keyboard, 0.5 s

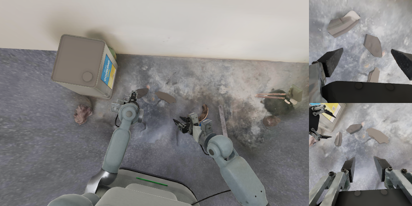R 117 1066 65, -49 76 43, 86 35 36, 39. L -127 1152 174, -5 94 34, 20 -32 93, 90. Camera 1268, 0 99 14, 100 0 0

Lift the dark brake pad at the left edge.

R> a26 f7 w22 k5 q6 j3 x1 L> d10 f21 w24 k7 q18 l9 x1
